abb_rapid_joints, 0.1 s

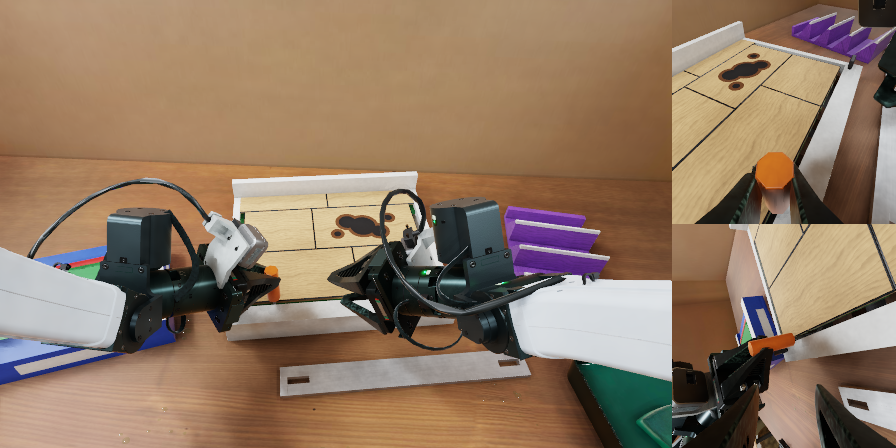R joints 23 94 45 11 -35 66, 347 -5 126, 39 77 -50, -22 -45 -87, 39. L joints -6 98 37 27 44 25, 377 101 101, 53 -74 -41, -81 -59 1, 18. Camera -19 8 590, 72 0 -69, 3 -100 3
T_ROB_R: MoveAbsJ [22.5,93.8,44.9,11.5,-35.1,66.2], vmax, fine, tool0;
T_ROB_R: g_MoveTo 39.0;
T_ROB_L: MoveAbsJ [-5.9,98.4,36.6,27.1,43.9,25.4], vmax, fine, tool0;
T_ROB_L: g_MoveTo 17.7;

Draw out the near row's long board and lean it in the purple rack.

T_ROB_R: g_MoveTo 38.1;
T_ROB_L: MoveAbsJ [-8.5,94.4,32.2,33.3,35.5,17.6], vmax, fine, tool0;
T_ROB_L: g_MoveTo 1.9;
